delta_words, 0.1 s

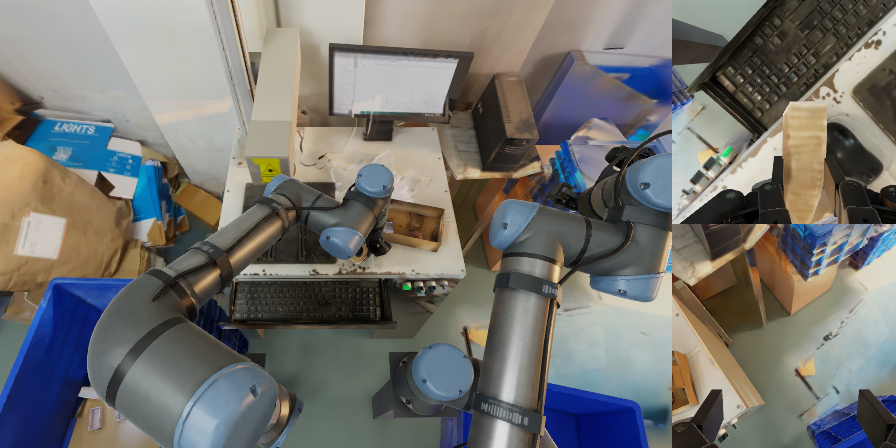R 512 632 404, 28 88 39, 81 1 -59, 88. L 95 875 445, 2 100 1, -73 1 68, 29. Camera 1048, 1 86 51, 100 -2 0

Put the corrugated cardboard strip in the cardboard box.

R right 0 open 1 L right 79 down 17 away 75 cw 4 tipright 1 close 14
